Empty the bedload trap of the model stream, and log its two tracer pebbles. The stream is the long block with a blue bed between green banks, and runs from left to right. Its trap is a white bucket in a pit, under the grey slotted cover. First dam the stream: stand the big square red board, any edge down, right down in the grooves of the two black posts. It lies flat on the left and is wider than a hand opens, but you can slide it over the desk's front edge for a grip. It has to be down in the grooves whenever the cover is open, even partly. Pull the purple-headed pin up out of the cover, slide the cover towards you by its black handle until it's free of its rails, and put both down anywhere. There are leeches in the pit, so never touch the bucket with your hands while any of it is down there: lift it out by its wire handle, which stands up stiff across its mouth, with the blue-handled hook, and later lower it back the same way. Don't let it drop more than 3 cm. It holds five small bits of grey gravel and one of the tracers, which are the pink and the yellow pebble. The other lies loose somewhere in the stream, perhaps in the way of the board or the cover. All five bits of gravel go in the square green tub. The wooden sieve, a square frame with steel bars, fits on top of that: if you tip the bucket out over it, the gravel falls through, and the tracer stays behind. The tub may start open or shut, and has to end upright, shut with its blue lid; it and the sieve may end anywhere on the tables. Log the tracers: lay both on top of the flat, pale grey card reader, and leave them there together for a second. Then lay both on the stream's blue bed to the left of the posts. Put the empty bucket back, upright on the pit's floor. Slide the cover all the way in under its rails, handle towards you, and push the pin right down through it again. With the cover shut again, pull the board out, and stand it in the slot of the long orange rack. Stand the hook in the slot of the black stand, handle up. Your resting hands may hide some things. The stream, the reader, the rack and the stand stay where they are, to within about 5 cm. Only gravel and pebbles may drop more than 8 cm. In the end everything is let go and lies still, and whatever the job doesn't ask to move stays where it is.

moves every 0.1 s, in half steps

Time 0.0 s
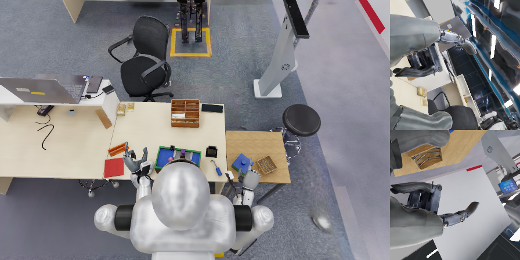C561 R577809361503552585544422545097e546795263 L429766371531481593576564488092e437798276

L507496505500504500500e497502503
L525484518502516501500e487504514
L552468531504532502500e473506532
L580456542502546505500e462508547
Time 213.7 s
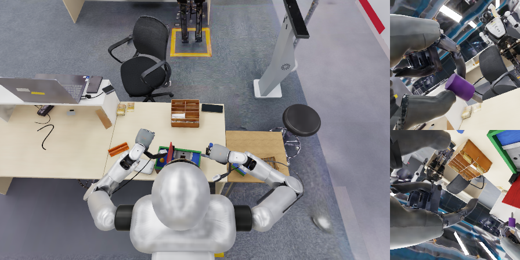C561 R525787365486588544406474523085e614766315 L442784394479579557453543423023e385782313

L592434486517514492490
L592434486517514492490
L592436486517514492490
L553460493511508496490
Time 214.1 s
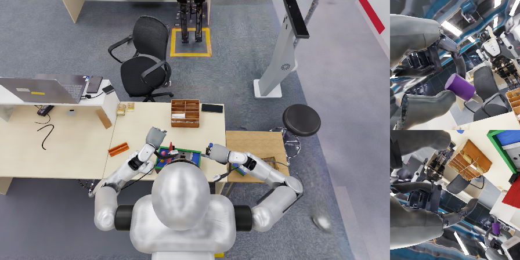C561 R525787365486588544406474523085e614766315 L460772391489574566449553432023e393782319

L516484498e501492512
Le493492506
hold
hold
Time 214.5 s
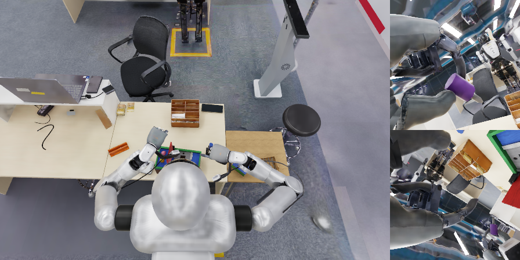C561 R525787365486588544406474523085e614766315 L461771391489573567448553433023e395782320

hold
L514518502494500499490e514504504
L550560506476498505490e550510515
L593604497459498513490e593512528
L622612481454500519490e616506529
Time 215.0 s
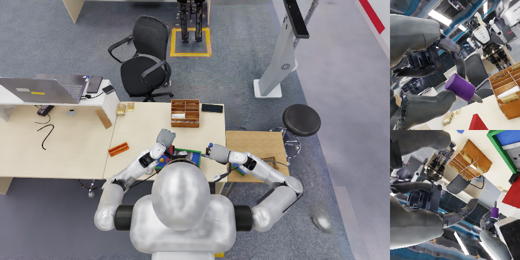C561 R525787365486588544406474523085e614766315 L473787391482585550447535423023e405783323

L617594468462504523490e612500523
L583554471478504516490e577496514
L537518486490502507490e533496506
L510502498
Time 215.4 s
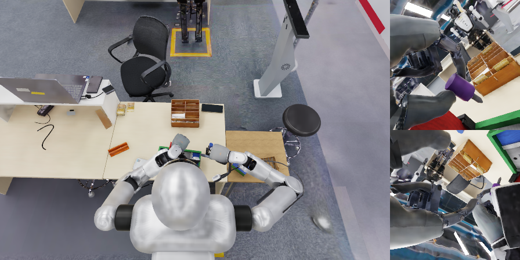C561 R525787365486588544406474523085e614766315 L486797387475589538443518420023e419783326

hold
hold
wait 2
L501518503497498503490e504500500
L501560503484494511490e521500498
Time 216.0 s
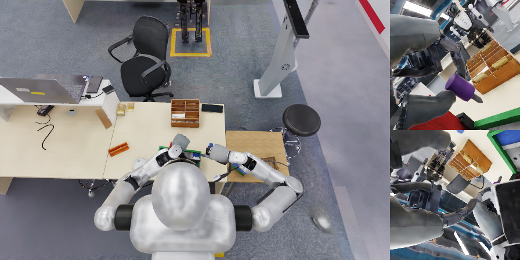C561 R525787365486588544406474523085e614766315 L486798387474589537444517419023e420783326

L501590498477492518490e532502497
L501576494480494515490e528502495
L501536494490498507490e514502497
L502510496
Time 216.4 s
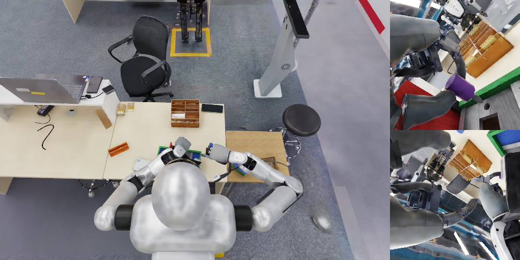C561 R525787365486588544406474523085e614766315 L486812387464590525446502416023e425783326

hold
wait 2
L499510497
L495518498502498501490
L495526498
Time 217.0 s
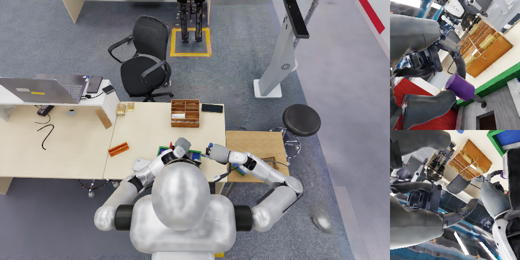C561 R525787365486588544406474523085e614766315 L486814387464590525447502416023e425783325

L496528498
L498526499
L498524499
L498514499
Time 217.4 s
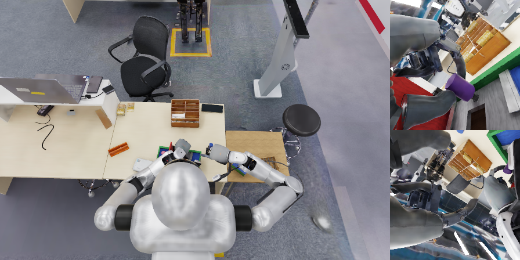C561 R525787365486588544406474523085e614766315 L486818387464590525447502415023e425784324

L499516497
L497520497
L497520497
L496510498499500502516
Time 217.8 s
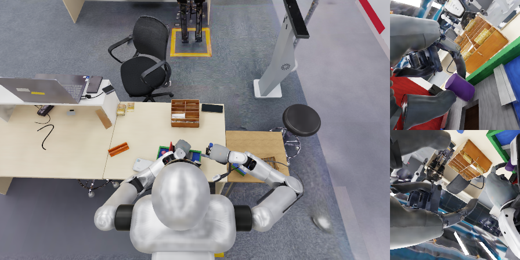C561 R525787365486588544406474523085e614766315 L486820387464590525447503415023e425785324

L496506498499500502516
L498504499499500502511
L498504499
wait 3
L498474499
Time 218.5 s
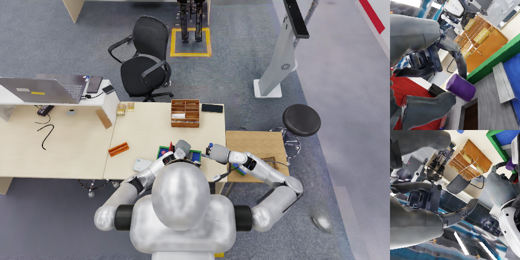C561 R525787365486588544406474523085e614766315 L486820387463590525447502415029e425785324

L498446499
L500456504
L500484504
hold
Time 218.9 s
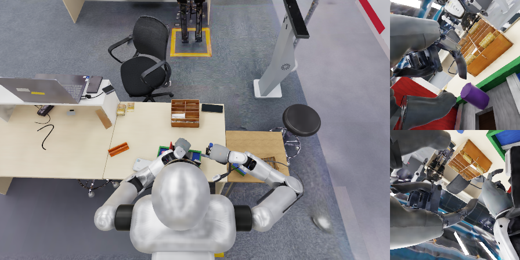C561 R525787365486588544406474523085e614766315 L486814386463589525447502415029e425784325

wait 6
L501496503501502498500e495500502
L501488507505510493500e481494509
L502476516510520491500e464486517
L498466519513530490500e449478526
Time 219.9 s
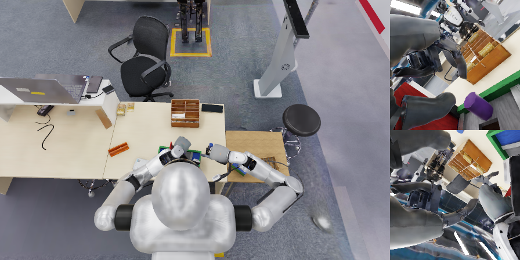C561 R525787365486588544406474523085e614766315 L487810388472590533438509422029e419781327

L495454515516540489500e436468531
L488448508515548491500e425460532
L482448496515554496500e419450530
L472448483515558500500e414444526
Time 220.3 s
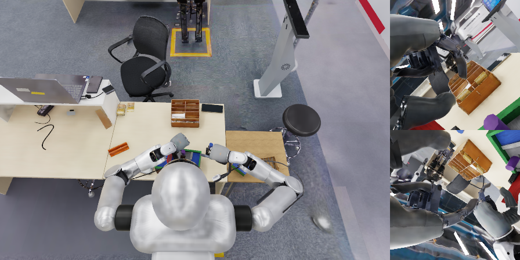C561 R525787365486588544406474523085e614766315 L486799388494587548415520452029e404773333

L459454469514560504500e413438519
L448460460510558507500e415436511
L440468452509554510500e420438502
L437472449506550511500e428440495
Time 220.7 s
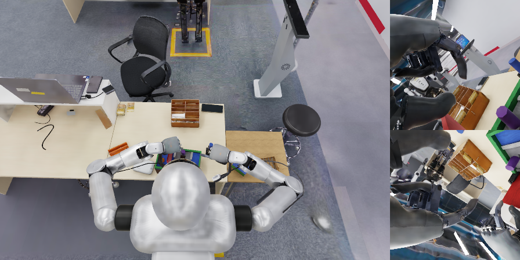C561 R525787365486588544406474523085e614766315 L476791377513584553402519494029e388761335

L437480450505546513500e437446490
L440484458504536511500e448456488
L453490468502526510500e462468488
L471496481501516507500e479480493
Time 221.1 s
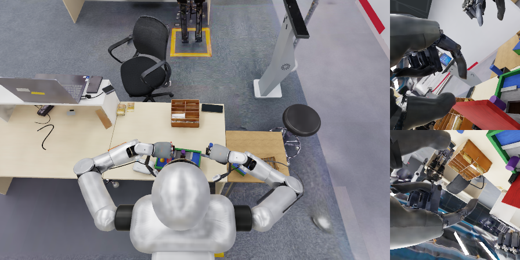C561 R525787365486588544406474523085e614766315 L466788369520584551402512518029e379753333

L488498493501506503500e491492496
L495502498
hold
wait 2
L500514500
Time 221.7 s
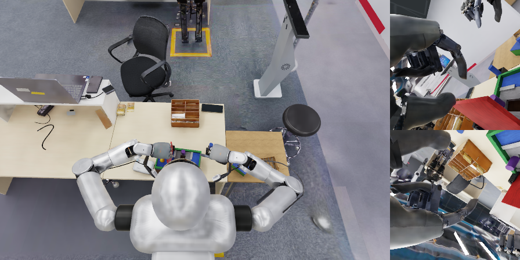C561 R525787365486588544406474523085e614766315 L465788369520584551403511520029e378752333

L504526502
L504526502
L503526499
L501528498
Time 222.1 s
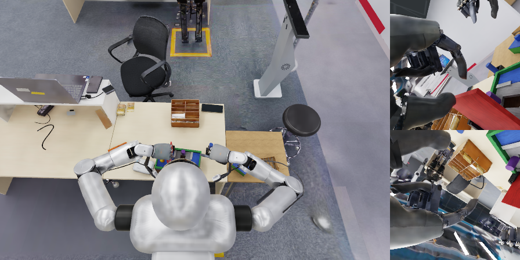C561 R525787365486588544406474523085e614766315 L466792369520584551403511520029e379754332

L501532498
L500520500e506524492
L501522498e506526492
L501528498
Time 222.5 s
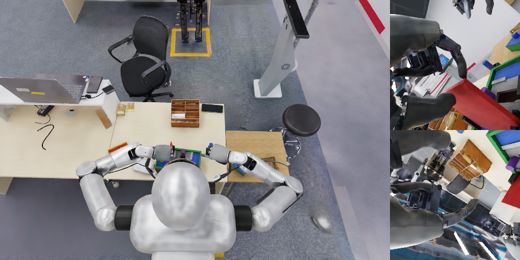C561 R525787365486588544406474523085e614766315 L466797369520584551403511520029e380758331

L501532498
L501520498
L501508498499500502468
L501504498499500502468
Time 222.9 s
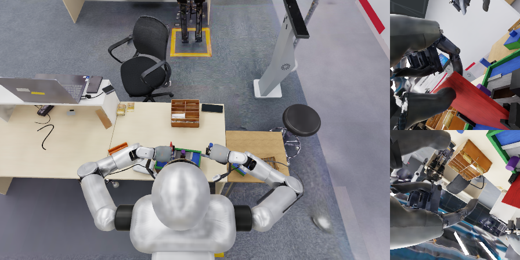C561 R525787365486588544406474523085e614766315 L466800369519584550403511520008e380759331

L501502498499500502494
hold
hold
hold
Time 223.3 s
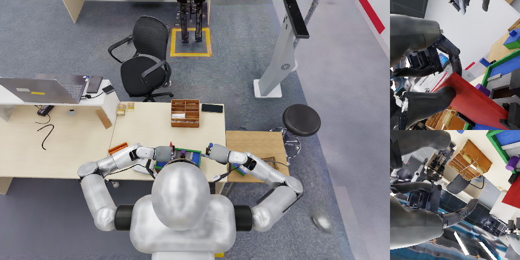C561 R525787365486588544406474523085e614766315 L466800369519584550403510520006e380759331

L500476500
L500448500
L499432502
L498430504
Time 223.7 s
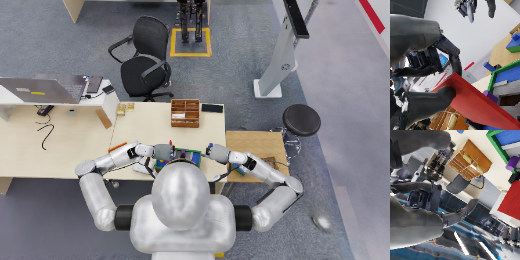C561 R525787365486588544406474523085e614766315 L466791368519585549402510520006e380756332

L498458504
L500484504
hold
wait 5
L500494511502496496499e500502500
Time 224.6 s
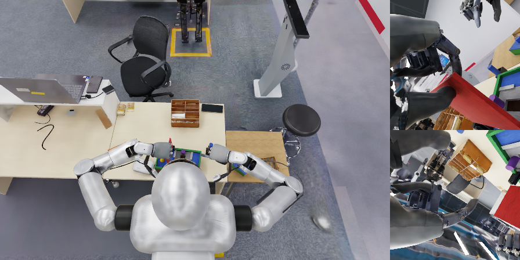C561 R525787365486588544406474523085e614766315 L466787369519584550402510520006e379754333

L503488534505484493499e504508500
L503480567507468488499e511516500
L499474596510454482499e517526501
L483468619511440479499e522532499
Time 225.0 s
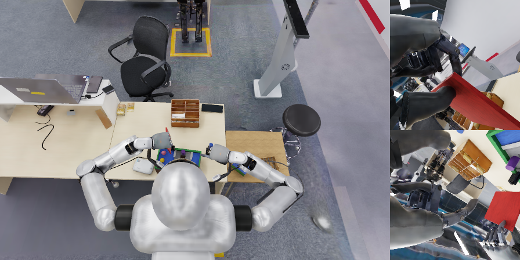C561 R525787365486588544406474523085e614766315 L465782386511579560402520493006e382757333

L459468633510428476499e526538496
L430474640508418473499e529542493
L398488634503410473499e533546490
L365512618497404477499e534548487
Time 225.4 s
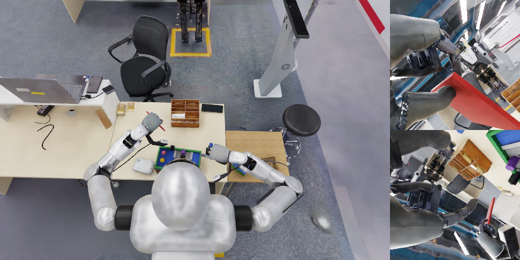C561 R525787365486588544406474523085e614766315 L447776416484575564430537439006e387766331

L340540591492402479499e535550485
L325570556486402483499e533548480
L320594517479406489499e532546477
L332610481473414492499e531544474
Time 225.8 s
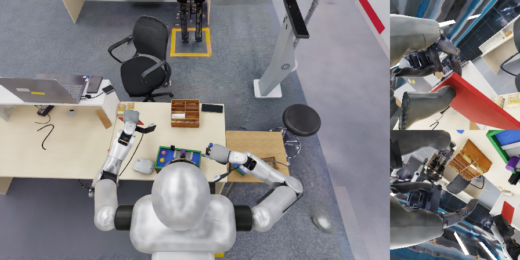C561 R525787365486588544406474523086e614766315 L409790426456584533493533406006e394775328

L353618453471422496499e528540475
L380614434470434500499e526534476
L409600429471448501499e520528478
L437574440478462501499e514520482
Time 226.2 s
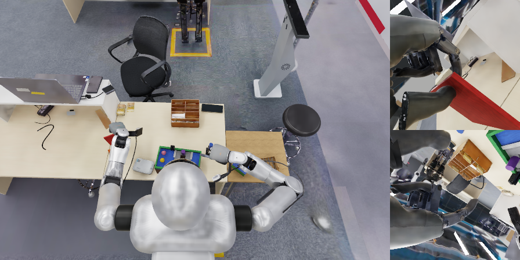C561 R525787365486588544406474523086e614766315 L386809415450587497533516407006e398780324

L465546461487478501499e509512489
L489520484494492499499e504506495
L498506495
hold
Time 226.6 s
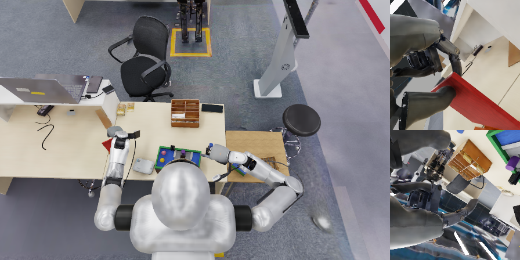C561 R525787365486588544406474523086e614766315 L382815410451586486542510410006e399782323

hold
hold
L500512500
L500524500
L502524501
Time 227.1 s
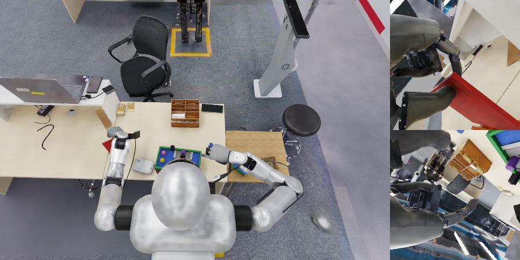C561 R525787365486588544406474523086e614766315 L382817410451586486543510410006e400782323

L503526499
L503528499499502502499
L503524499
L503522499
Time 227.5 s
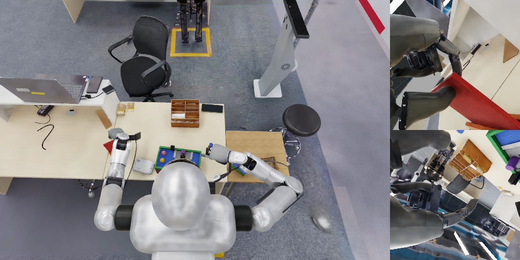C561 R525787365486588544406474523086e614766315 L382822410450586486542510410006e401782323

L503522499
L503514499500502500540
L502504501500502500540
L500502500500500500524
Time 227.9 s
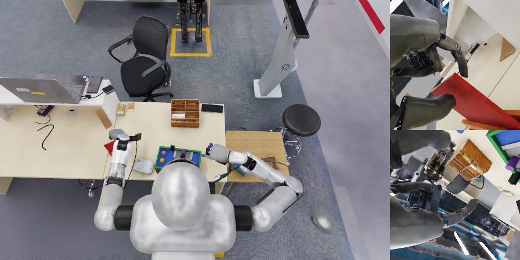C561 R525787365486588544406474523086e614766315 L382824410451586487542510410035e401782323

L501502498499500502508
hold
hold
hold
hold
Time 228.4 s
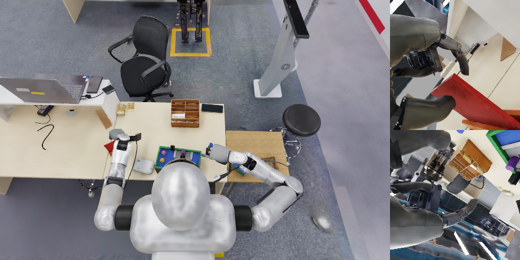C561 R525787365486588544406474523086e614766315 L382824410450586487542510410039e401782323

L511474505500500500518
L519446511500500500518
L525430518503500499525
L525428518503500499520
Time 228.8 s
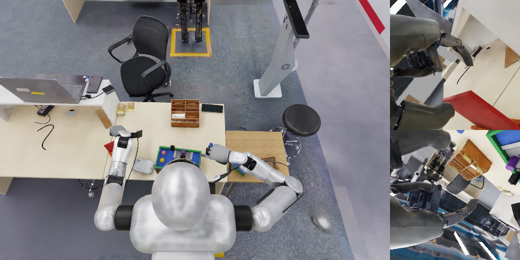C561 R525787365486588544406474523086e614766315 L386814412450585486542510410066e402781325

L525430518503500499526
L525428518503500499519
L514456513503500499509
L506482507
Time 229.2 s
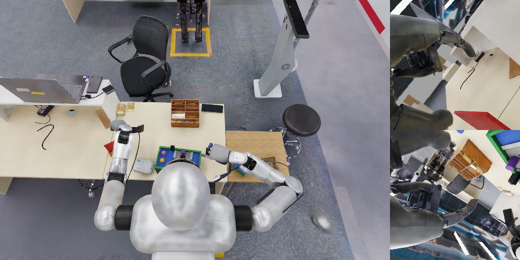C561 R525787365486588544406474523086e614766315 L389803414449585487541511410085e404778328

hold
hold
hold
hold
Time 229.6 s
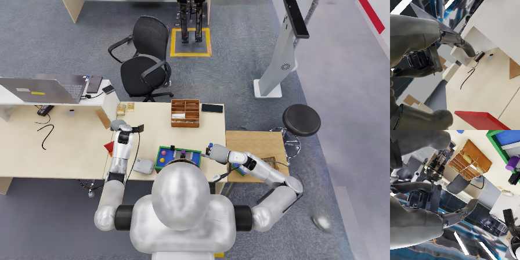C561 R525787365486588544406474523086e614766315 L390803414450585487541511410085e404778328

hold
hold
hold
hold
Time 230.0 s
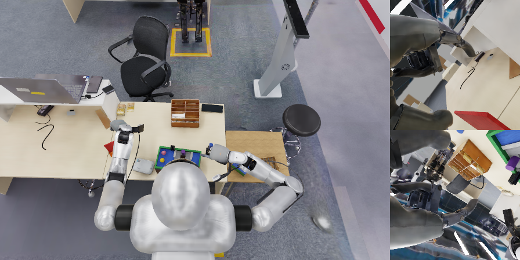C561 R525787365486588544406474523086e614766315 L390803414450585487542511410085e404778328

hold
hold
hold
hold
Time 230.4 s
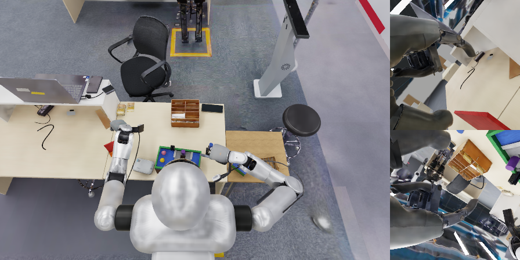C561 R525787365486588544406474523086e614766315 L390803414450585487542511410085e404778328

done
